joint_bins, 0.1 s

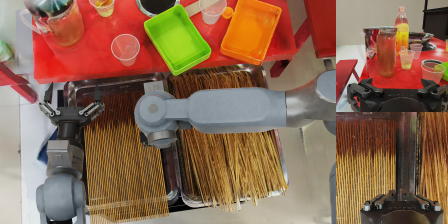R joints 8 72 -67 92 154 -10 77, 383 25 85, 1 0 -100, -4 -100 0, 11. L joints 74 -79 -31 -114 -8 25 7, 540 202 222, 94 -16 -28, -18 -98 -2, 103. Camera 117 54 1287, 28 -5 -96, -18 -98 0

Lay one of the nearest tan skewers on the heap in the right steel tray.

127 128 127 127 127 128 127 26 128 128 128 128 128 128 128 255
